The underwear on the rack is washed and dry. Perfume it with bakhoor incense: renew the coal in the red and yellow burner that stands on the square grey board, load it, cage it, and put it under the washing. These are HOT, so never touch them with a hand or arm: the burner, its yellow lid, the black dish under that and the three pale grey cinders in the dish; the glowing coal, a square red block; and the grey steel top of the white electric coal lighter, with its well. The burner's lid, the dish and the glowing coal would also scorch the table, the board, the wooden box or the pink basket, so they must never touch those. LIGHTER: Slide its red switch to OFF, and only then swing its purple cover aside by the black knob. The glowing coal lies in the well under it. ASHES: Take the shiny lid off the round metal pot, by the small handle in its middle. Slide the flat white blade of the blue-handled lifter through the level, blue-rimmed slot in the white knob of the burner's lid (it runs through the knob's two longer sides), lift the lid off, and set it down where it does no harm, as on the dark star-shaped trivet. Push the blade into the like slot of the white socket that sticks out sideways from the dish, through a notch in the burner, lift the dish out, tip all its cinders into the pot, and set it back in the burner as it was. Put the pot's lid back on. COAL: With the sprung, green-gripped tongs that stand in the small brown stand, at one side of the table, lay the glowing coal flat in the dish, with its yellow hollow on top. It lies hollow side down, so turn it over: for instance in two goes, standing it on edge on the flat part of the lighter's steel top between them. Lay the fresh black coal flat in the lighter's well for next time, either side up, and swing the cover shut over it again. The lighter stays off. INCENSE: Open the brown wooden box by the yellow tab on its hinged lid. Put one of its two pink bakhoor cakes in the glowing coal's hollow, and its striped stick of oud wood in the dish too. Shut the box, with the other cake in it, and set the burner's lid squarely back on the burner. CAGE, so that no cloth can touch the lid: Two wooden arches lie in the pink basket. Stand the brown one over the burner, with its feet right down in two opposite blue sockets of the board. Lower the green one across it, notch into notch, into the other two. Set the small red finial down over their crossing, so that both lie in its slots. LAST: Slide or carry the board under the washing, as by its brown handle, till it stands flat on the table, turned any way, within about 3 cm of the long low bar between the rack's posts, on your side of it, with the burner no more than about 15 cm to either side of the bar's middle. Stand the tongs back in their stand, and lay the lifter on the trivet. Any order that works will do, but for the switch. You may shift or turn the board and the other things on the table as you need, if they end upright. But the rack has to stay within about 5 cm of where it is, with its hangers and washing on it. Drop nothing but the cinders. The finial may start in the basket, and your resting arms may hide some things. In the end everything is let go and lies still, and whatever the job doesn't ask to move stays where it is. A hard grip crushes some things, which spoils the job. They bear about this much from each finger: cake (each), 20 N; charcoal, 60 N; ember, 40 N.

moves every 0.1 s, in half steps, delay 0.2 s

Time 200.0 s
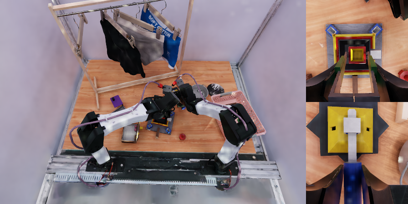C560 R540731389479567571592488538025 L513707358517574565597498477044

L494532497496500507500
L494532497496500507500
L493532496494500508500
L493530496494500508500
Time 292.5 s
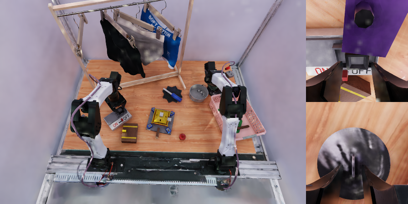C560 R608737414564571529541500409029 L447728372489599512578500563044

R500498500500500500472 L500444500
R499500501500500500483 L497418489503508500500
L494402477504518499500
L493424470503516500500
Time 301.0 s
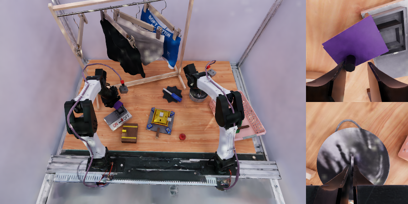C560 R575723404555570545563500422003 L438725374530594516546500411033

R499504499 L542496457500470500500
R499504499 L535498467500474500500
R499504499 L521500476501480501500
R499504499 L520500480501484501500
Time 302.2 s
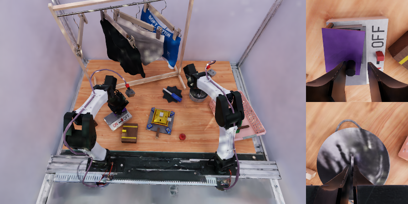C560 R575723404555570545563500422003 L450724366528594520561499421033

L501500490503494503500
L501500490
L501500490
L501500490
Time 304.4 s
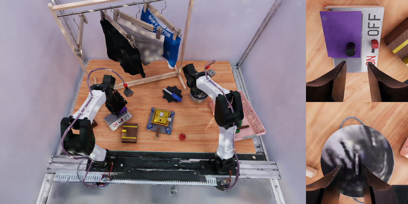C560 R572723400554573541564495423028 L447719363525595520564499423033

R524384493504498504500 L501494510
R541376493504498507500 L503498506
R555366493504496507500 L501498504
R565358489503494508500 L501500504
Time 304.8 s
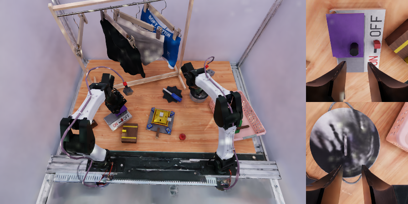C560 R572718395553578534565488425028 L447717364526594521563500423033

R566360481501488510500 L501500504
R565372474497486511500
R571390466494482511500
R575406459493480516500 L499500504
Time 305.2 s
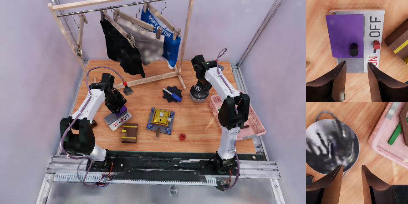C560 R583705392547584527567486427028 L447717364526594521563500423033

R569418456494478514500
R566438456499476516500
R562458457503474517500
R556474457503474517500
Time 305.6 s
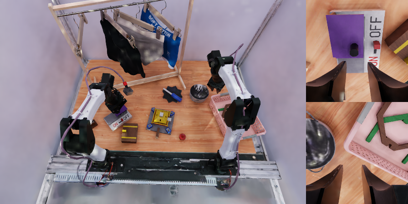C560 R593702385539590518572483432028 L447717364526594522563500423033

R554496466509474517500
R548512480514474514500
R541520487518474513500
R537524500524476510500
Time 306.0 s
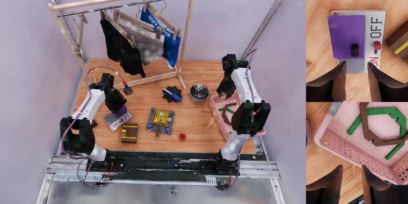C560 R602707374526596510578485440028 L447717365526594522563500423033

R537526511528478508500
R534526517530480504500
R530508527531484500500
R527500535531488497500
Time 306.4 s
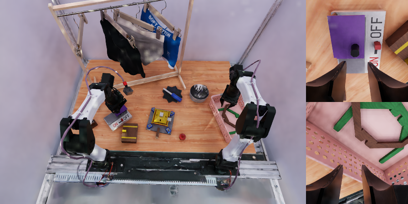C560 R606719366514599508584492447028 L447717365526594522563500423033

R524494538533490496500
R524494535531492494500
R526492531530494493500
R526486534530494493500
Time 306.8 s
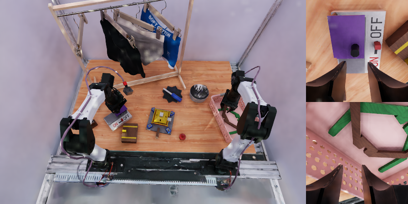C560 R606725365510599509586496450028 L447717365526594522563500423033

R524480535530494493500
R524476535528494491500
R524476535528496491500
R524478532527496490500
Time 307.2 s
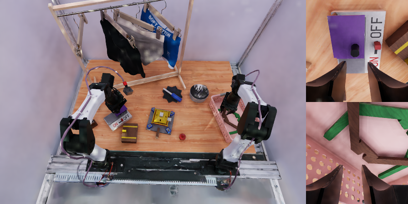C560 R607729365508599510587498451028 L447717365526594522563500423033

R524478532527496490500
R524472532527498490500
R521464535527498490500
R523462537525498489500
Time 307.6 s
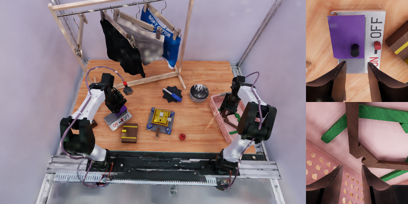C560 R607731364507599511588499452028 L447717365526594522563500423033

R521460535525498489500
R521460535525498489500
R520464531524498490500
R516474524517500491500
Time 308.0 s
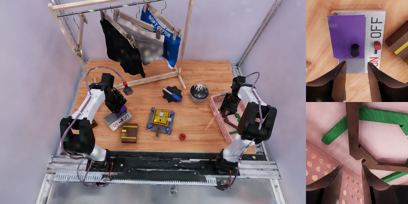C560 R608729366509598517588500452028 L447717365526594522563500423033

R511490514508500494500
R504502504
R504504499
R503504497
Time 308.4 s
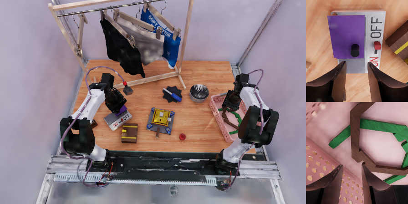C560 R610726369511596524588502453028 L447717365526594522563500423033

R501506496
R500504497
R500504497
R499504499
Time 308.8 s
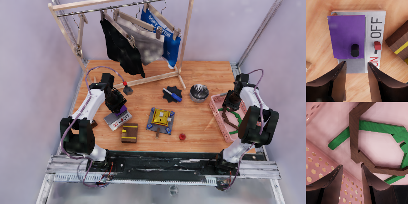C560 R610726369512596524588500453028 L447717365526594522563500423033

R497504497
R497504497
R497504497
R501520504
R506532508
R506532508
R506534508
R507528510
R507520510
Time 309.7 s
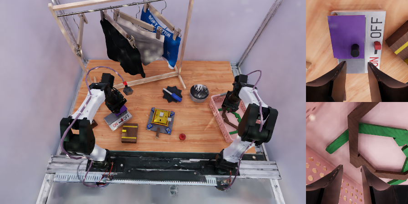C560 R610730369512597521588500453028 L447717365526594522563500423033

R507522510
R506520508501502499500
R504522507
R506524506
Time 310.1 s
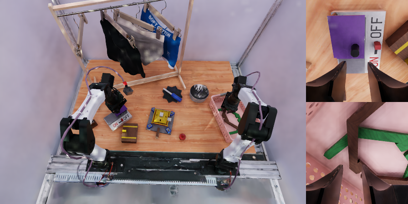C560 R611733370512597522588500452028 L447717365526594522563500423033

R504524507
R504522507
R504516507
R504510504
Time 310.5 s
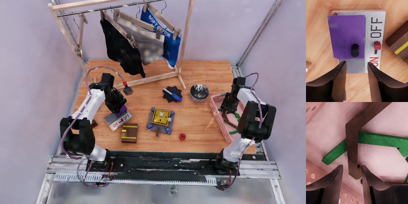C560 R611736370512597521588499452028 L447717365526594522563500423033

R504506504
R503506503
R503506503
R501506501
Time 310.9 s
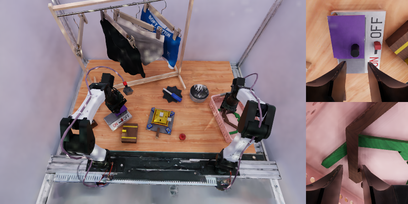C560 R611737371512597522588500452028 L447717365526594522563500423033

R501504501
hold
hold
hold
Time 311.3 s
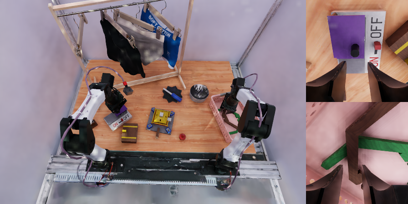C560 R611737371513597522588500452028 L447717365526594522563500423033

hold
hold
R501500499499500501472 L527484496499498493500
R500500500499500501472 L551468491500494486500
R500500500499500501483 L559464489500492483500
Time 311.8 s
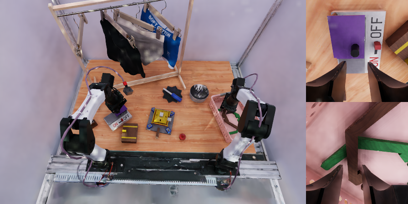C560 R612737371513597522588500452016 L448716365527594523564500423033

R500500500499500501488 L579460480500492477500
R500500500499500501488 L589456473500490472500
R500500500499500501488 L598448473501490467500
L603444476503488466500
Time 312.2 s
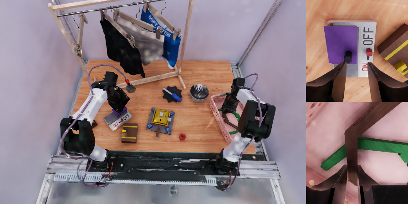C560 R612737371513597522588500452014 L456714364531592523566496425033

L606446481504486465500
L606448484504486465500
L607450486506486463500
L607450488507484462500
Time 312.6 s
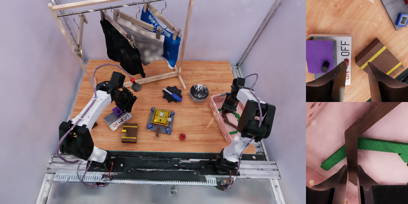C560 R612737371512597522588500452014 L471708360542587525569487429033

L609452490508484460500
R499484499 L610456488507484459500
R500468500 L607462486506486460500
R499452499 L607470483503486463500
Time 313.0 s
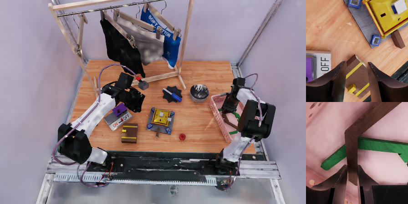C560 R612737371512597521588500452014 L486702359553579531571479433033

R499436504 L607474483503486463500
R497426506506498497490 L605476486504484462500
R497418503507498499490 L600478490506482463500
R489404500508500503490 L600478493507480462500
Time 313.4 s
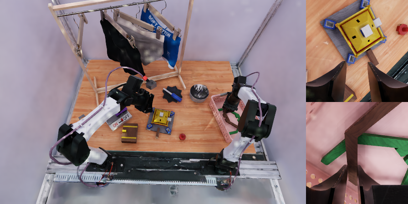C560 R612732371511598518587499452014 L501700356562571533570468436033

R480388503511502506490 L603476496507480462500
R473378504514504508490 L605478497508480460500
R456378502517508514490 L603486498507480462500
R441384497516512521490 L602498500506480463500
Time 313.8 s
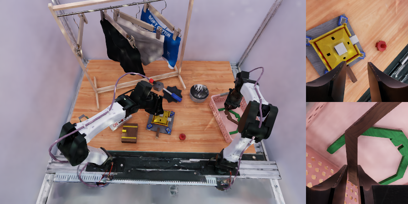C560 R611721372510597520587502450014 L516697353570560538568459440033

R428390496517514525490 L600502498504480465500
R438412494514510523490 L575498504506484472500
R428414496517512525490 L547490507506488477500
R421414497517514528490 L521484510508490483500
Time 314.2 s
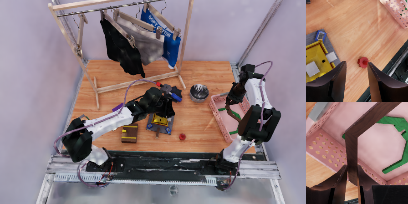C560 R606710372503597523582511445014 L529700351574552542566451444033

R417408502521514530490 L511488506507492487500
R407402506526516534490 L507494501506496492500
R402402504527518538490 L506496497504498493500
R412412503524518535490 L506498494503498494500
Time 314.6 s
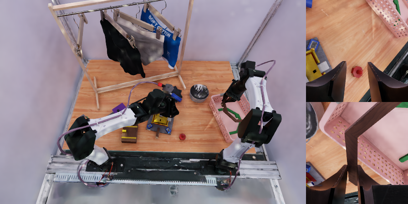C560 R598703373494596527577522440014 L530698353575549545566449445033

R407418506526518537490 L506498494
R401420509527520541490 L504494496
R414432507526516534490 L503490500
R408442507527518538490 L499492501
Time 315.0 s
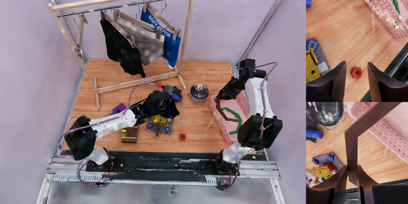C560 R586694373482591536564539434014 L531699352575547546566448445033

R404452509526520542490 L497494500
R419462510521516535490 L496496499
R412462514527518538490 L497496500
R408464519531520542490 L497498500
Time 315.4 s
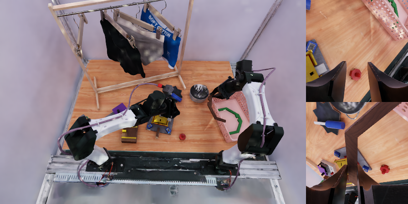C560 R576691373473587542552550431014 L531698353575547546566448445033

R394478516533522547490
R395476520534522548490
R415470528534520540490
R434470530533516535490
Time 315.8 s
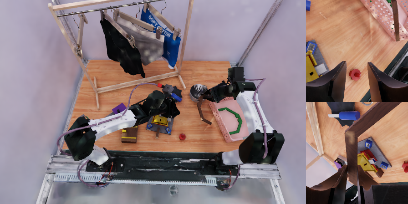C560 R564694372465579550536561429014 L531698353576546546565448445033

R446472528531514528490
R455476523528510525490
R458476517527508521490
R466470517527506518490
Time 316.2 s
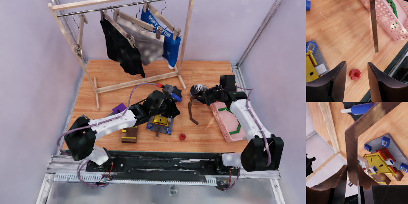C560 R556698374460571558521568430014 L531698353576546546565448445033

R469468514525504514490
R472468511524504513490
R473470510523504511490
R472474506521504513490
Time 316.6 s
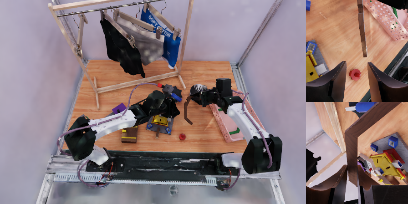C560 R553699376458567561515572432014 L531698353576546546565448445033

R476472504521502510490
R480468506520500508490
R486462506520500506490
R487462504520500506490
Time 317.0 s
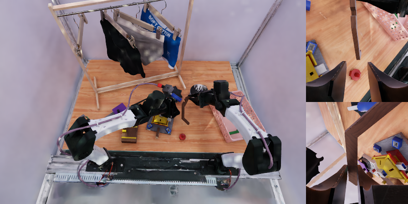C560 R551701376458565563512573432013 L531698353576546546565448445033

R487466501518498504490
R487466499518498504490
R489470500516498504490
R493478501511498503490
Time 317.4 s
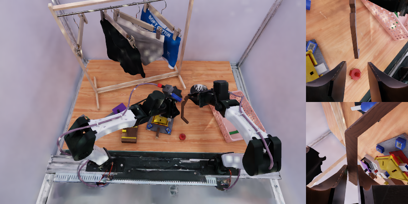C560 R551699376457562565511575435013 L531698352575546546566448445033

R497492503
hold
R499506499
R499504499
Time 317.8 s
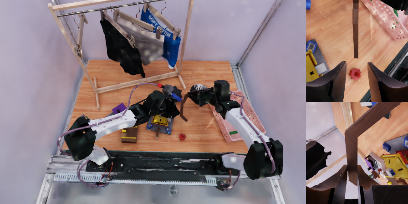C560 R550696377456558569510579440013 L531698352575547546566448445033

R499504499
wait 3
L516506510503502500500
L525512520504504499500
L527514521
L535514527506502497500
L540502525506504494500
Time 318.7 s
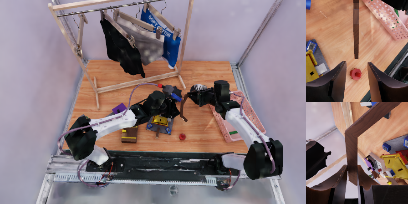C560 R550696377456558569510579440013 L532702353574549546567449446033

L542492525507504493500
L538484524508502491500
L535482521508502491500
L533482521508502491500
